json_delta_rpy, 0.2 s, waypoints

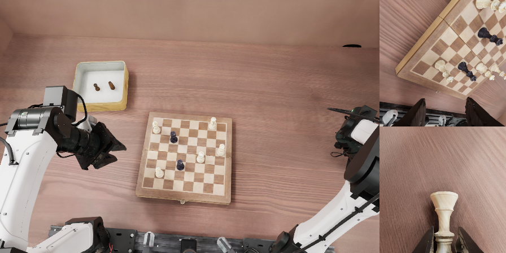R 258 -554 17, -32 -68 -66, -91 40 3, 16. L 213 199 171, 13 -46 -88, 66 -62 43, 36. Camera 2 -6 809, 42 3 -90, 7 -100 0

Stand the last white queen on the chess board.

{"right": {"rotation": {"roll": 0.0, "pitch": -0.1, "yaw": -0.1}, "grip": 0.08}, "left": {"position": {"x": 0.1, "y": 0.0, "z": 0.0}, "rotation": {"roll": 0.1, "pitch": 0.0, "yaw": 0.0}}}
